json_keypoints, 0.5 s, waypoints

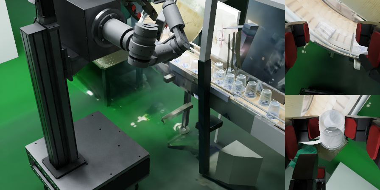R 633 75 173, 37 51 -78, -80 -25 -54, 31. L 620 198 227, 58 -8 -81, 17 -96 22, 106. Base. Head 0 41. Camera -694 -1310 1121, 52 61 -59, 76 -65 0
{"right": {"points": [589.4, 14.4, 266.5, 653.8, 81.7, 186.6, 612.9, 69.0, 159.2]}, "left": {"points": [550.2, 207.8, 324.0, 630.6, 137.2, 240.8, 609.1, 258.1, 212.8]}, "base": [0.0, 0.0, 0.000], "head": [0.000, 0.718]}

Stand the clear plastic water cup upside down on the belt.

{"right": {"points": [589.5, 38.9, 256.4, 650.8, 97.8, 169.2, 631.9, 69.4, 146.4]}, "left": {"points": [565.4, 257.8, 313.4, 654.1, 202.5, 227.1, 615.3, 320.1, 203.8]}, "base": [0.0, -0.1, -0.001], "head": [0.000, 0.717]}
